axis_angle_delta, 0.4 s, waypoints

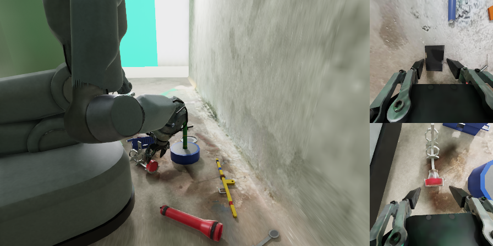R 185 -15 78, -10 42 -90, 97 25 0, 73. L 257 594 17, 7 6 -100, 65 -76 0, 58. Camera -104 -749 558, 49 79 -36, 85 -52 0

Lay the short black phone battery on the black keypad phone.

right gripper: 7.4
left position: -0.2 0.2 -0.9; rotation: 0.84 0.42 -0.35 0.2; gripper: 5.7
